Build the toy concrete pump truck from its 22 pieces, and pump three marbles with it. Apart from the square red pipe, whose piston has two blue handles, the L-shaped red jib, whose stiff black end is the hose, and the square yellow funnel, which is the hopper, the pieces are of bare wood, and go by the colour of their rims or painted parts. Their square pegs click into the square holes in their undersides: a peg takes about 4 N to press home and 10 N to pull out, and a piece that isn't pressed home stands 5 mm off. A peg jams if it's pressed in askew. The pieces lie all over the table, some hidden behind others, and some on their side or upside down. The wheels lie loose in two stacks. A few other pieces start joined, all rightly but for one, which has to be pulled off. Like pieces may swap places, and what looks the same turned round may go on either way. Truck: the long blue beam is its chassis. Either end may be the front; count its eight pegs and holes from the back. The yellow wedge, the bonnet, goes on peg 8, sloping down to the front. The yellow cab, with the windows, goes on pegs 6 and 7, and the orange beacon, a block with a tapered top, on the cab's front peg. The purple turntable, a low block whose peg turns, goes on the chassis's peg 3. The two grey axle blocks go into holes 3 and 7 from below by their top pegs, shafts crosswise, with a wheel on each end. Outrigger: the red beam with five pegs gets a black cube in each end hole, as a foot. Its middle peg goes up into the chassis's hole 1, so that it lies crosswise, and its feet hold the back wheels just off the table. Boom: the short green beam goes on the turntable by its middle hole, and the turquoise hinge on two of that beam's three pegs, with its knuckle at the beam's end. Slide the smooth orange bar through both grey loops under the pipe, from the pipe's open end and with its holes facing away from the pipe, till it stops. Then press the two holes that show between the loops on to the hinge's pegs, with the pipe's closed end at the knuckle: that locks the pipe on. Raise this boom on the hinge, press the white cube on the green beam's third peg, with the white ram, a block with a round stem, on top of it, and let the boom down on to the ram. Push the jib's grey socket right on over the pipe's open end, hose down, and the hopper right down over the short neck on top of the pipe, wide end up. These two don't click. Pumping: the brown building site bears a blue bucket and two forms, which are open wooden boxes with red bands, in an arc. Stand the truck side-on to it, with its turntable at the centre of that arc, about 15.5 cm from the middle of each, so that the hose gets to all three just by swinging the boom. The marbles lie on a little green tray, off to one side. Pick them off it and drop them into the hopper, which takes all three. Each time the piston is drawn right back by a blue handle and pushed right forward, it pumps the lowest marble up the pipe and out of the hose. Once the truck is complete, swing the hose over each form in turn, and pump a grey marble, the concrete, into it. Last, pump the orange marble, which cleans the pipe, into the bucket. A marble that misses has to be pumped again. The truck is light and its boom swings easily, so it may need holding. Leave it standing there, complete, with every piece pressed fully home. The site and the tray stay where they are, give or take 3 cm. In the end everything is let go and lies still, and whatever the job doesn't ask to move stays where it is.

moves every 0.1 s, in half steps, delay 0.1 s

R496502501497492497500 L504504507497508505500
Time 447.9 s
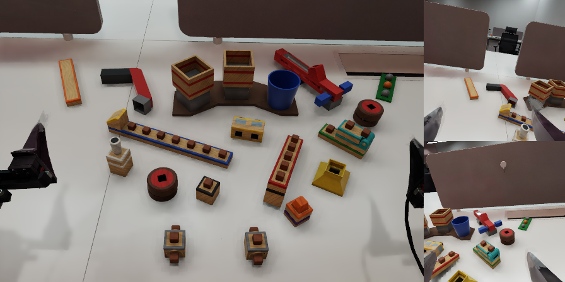C547 R580587333489500599599512511088 L436583333503494600598483496088

R492506501491486492500 L509506514493514513500
R482504502488474487500 L519504521493526519500
R477504501484468484500 L525498526495534525500
R475506502484464482500 L527496527496538527500
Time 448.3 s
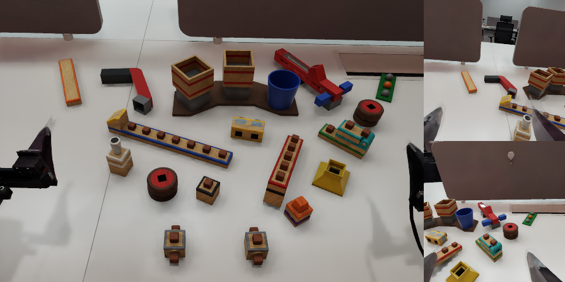C547 R578590334478510597597508522088 L437587338514504599599491486088

R473506500486462481500 L529494526496538528500
R475508500486462481500 L527496527496538528500
R475508500486464481500 L526500528495536529500
R477508499486464481500 L524502528495536529500
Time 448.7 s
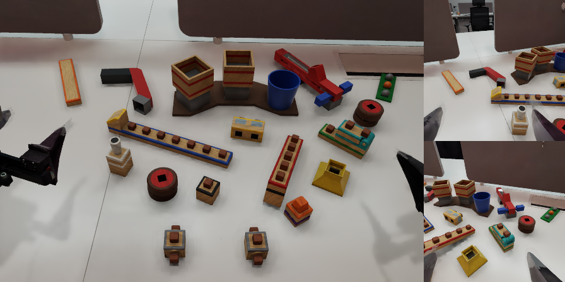C547 R575591334459524588591502542088 L441589343535515592593505464088

R479508498484464482500 L523506526492536528500
R479510498484464482500 L522512524490536528500
R478512497484462482500 L522514524490536528500
R477512495484462482500 L524514524490536526500
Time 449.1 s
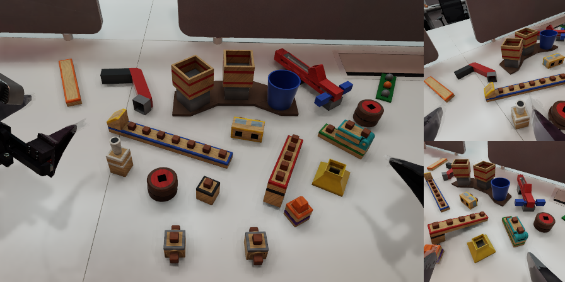C547 R572593335445540573580499560088 L444591349549529582582516445088

R475512495484462484500 L524514522490538526500
R475512493484464484500 L524516522490538526500
R477510493484464484500 L525516519490538526500
R479510494482464483500 L525516519487536525500
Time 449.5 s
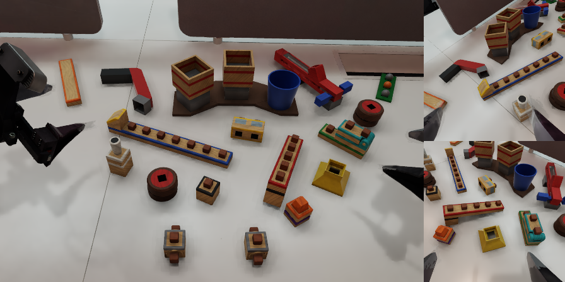C547 R568596335435553554564500577088 L447593355559545567564524427088

R481514493482464483500 L523516518487536525500
R489510491488478489500 L521518519487536525500
R495504491495490497500 L519518519487536525500
R498498494 L518518517487534525500
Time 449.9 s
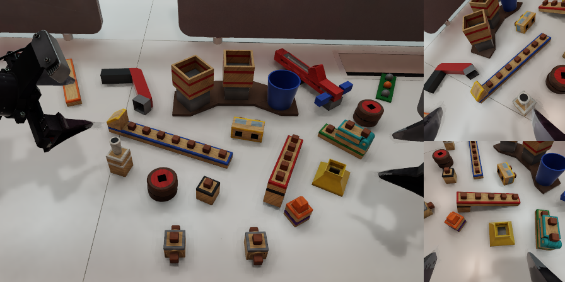C547 R566598335433562540552502585088 L451596361564560548542525413088

R497498497 L518518517487534525500
R497496497 L520516517485536526500
R497496497 L517516515485536526500
R497496497 L517516514485534526500
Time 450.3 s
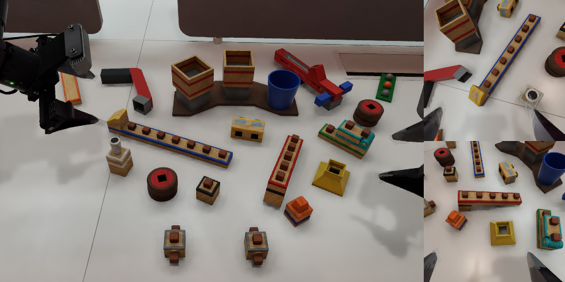C547 R566598334432563539551502586088 L454599367561574529518523404088

R497498499 L517518514485534526500
L517516514484534524500
L517516514483534524500
L514518512483534524500
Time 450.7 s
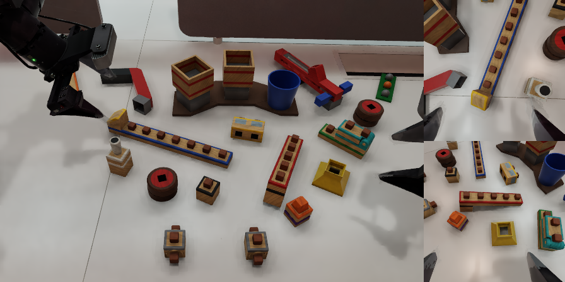C547 R565597334432562539551503586088 L457602373552585511494516402088

L516522510483534524500
L514530510483534524500
L514538510483534526500
L508544499486522517500
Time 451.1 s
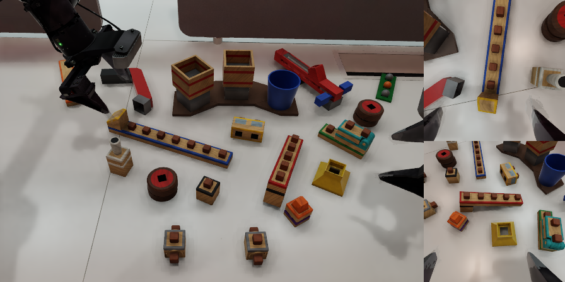C547 R565597334432562539551503586088 L460608379537593494471505404088

L503540489490512507500
L501530489494504502500
L500526494
L501522497498502501500
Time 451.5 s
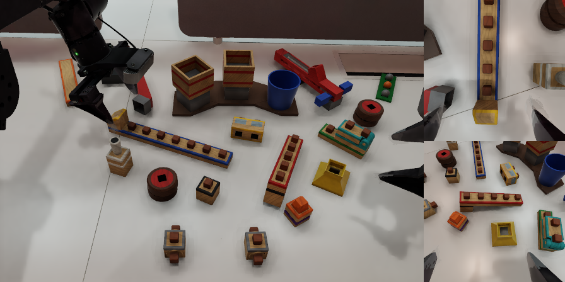C547 R565597334432562539551503586088 L461615378533594489466501406088

L503516497
L503516495
L503514495
L503514495496502501500
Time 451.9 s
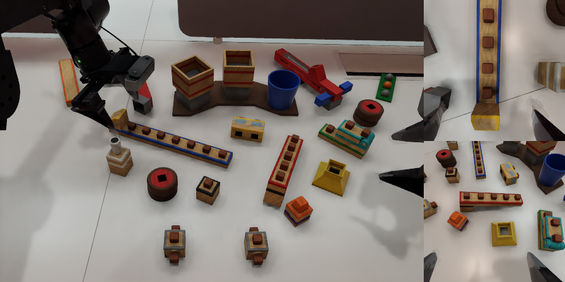C547 R565597334432562539551503586088 L461618378533594489466501406088

L502514493
L502508493
L502502493
L502500493
